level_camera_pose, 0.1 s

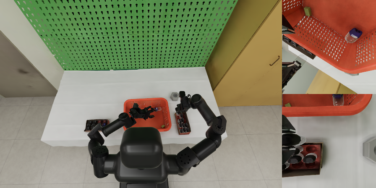R 318 1212 557, -4 99 10, 100 4 1, 23. L 91 1200 535, 80 55 23, 36 -75 56, 52. Camera 1403, -2 85 53, 100 2 0
R580803389496599510600504501023 L523800384580555523536425556052

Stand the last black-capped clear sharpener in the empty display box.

R581804391497600506600503502000 L521800384580556523536425556054
